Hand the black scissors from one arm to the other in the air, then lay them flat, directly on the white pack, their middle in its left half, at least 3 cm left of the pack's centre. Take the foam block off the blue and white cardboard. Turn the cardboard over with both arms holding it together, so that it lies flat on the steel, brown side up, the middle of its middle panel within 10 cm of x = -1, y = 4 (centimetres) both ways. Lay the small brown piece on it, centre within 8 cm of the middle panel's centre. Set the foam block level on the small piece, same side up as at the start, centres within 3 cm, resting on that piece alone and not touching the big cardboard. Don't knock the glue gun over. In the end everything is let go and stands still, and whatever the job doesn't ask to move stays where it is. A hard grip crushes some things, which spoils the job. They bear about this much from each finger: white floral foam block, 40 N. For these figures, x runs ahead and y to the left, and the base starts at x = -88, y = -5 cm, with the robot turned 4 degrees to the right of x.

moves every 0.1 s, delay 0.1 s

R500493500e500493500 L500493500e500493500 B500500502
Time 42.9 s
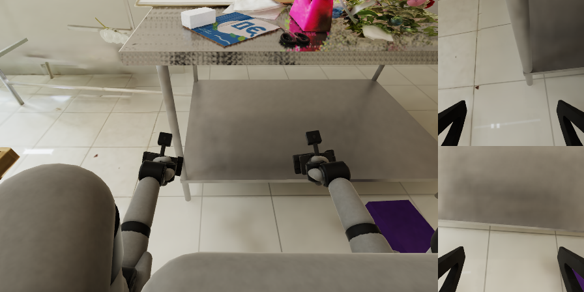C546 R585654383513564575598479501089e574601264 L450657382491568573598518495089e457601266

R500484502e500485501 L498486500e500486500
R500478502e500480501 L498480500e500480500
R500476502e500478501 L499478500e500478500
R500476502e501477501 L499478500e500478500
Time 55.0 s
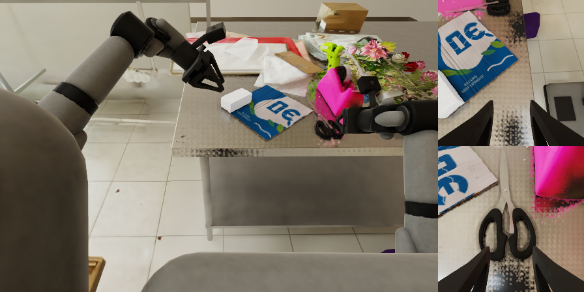C546 R596600380496566575600500505040e590594271 L506572381574567497496501400035e437552298

R497514520493496498500
R499514517495497498500
R501512513497498499500
R501512507
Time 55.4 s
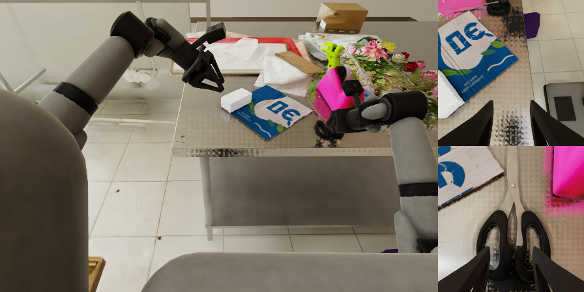C546 R594609387492574567599501511040e592589278 L506572381574567497496501400035e437552298

R501513503
R501510502
R500511501e503499497
R500508500500500499460e504498497
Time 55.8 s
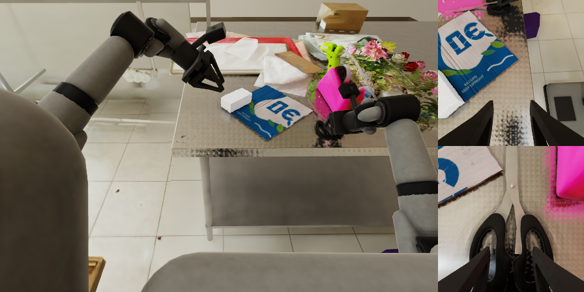C546 R594613389491574566599501512040e593588278 L506572381574567497496501400035e437552298

R502503500500500499460
R503500500500501499469
R502500500500501499469
R502500500500501499469
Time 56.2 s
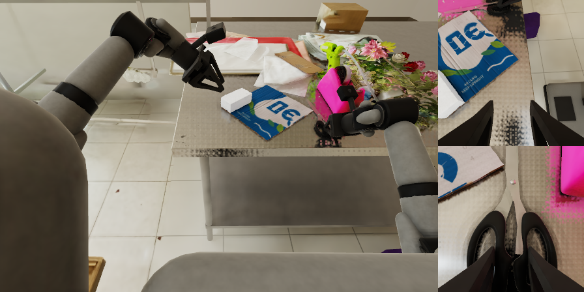C546 R594614389491574566599501513031e594588278 L506572381574567497496501400035e437552298

hold
hold
hold
hold
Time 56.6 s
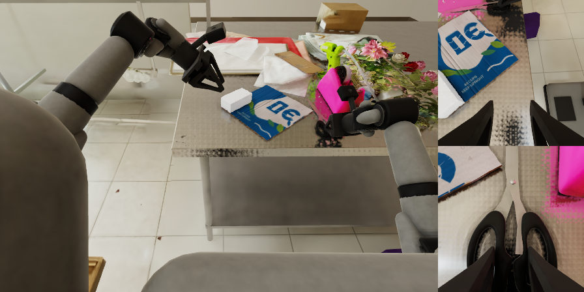C546 R594614389492574566599500512031e594588278 L506572381574567497496501400035e437552298

hold
R497488500
R495475499
R487466498500494500490
R480460501502489501490
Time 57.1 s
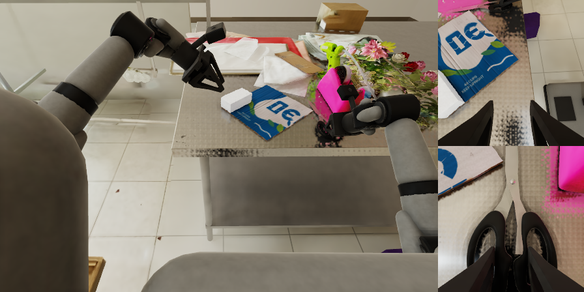C546 R593612387492576564599500512031e595587278 L506572381574567497496501400035e437552298

R473464500502481500490
R466473498501476500490
R462479496501472500490
R463478496502472500490
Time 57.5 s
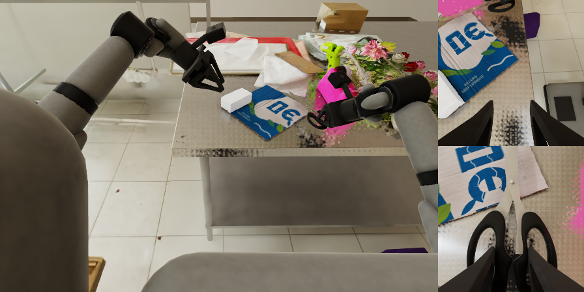C546 R581603386474576560592501538031e602579280 L506572381574567497496501400035e437552298

R462477496502471500490
R462478495502471500490e520458507
R463479496502471499490e514460510
R466480495501472499490
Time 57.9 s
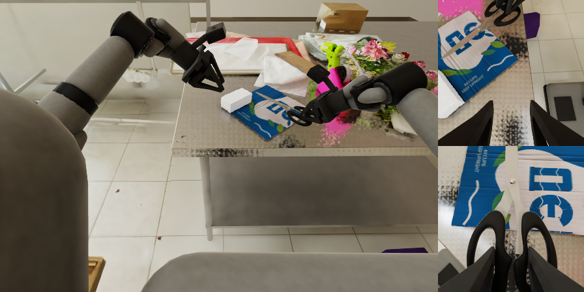C546 R564597384451574546570502572031e611565281 L506572381574567497496501400035e437552298

R464478496501471499490
R463477496502471500490
R463477497502472500490
R460479496501472501490
